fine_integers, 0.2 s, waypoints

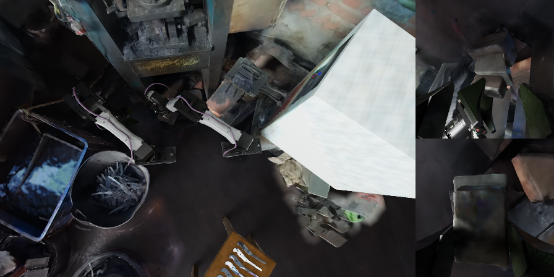R 353 225 211, 39 46 -80, 78 -62 3, 62. L 278 397 278, -12 -29 -95, 85 46 -25, 86. Camera -92 -2 1323, 18 -6 -98, -10 -99 4
35304,22488,21146,-24800,-12101,-8520,6182,27807,39724,27762,15384,26491,-4852,8623

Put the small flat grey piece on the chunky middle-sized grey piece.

34517,21275,19371,-25094,-12250,-8009,2774,27836,39745,27777,15384,26491,-4871,8699
